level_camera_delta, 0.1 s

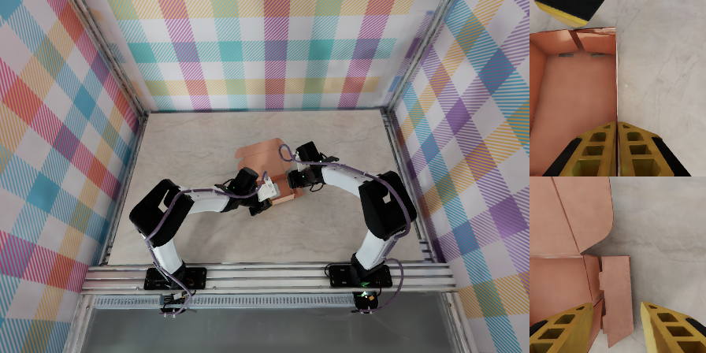R 117 911 510, -24 91 34, 94 13 31, 42. L 4 927 427, 64 74 21, 31 -1 -95, 1. Camera 963, -1 86 50, 100 1 0

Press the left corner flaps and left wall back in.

R500499502501500501501 L500500500500500500499
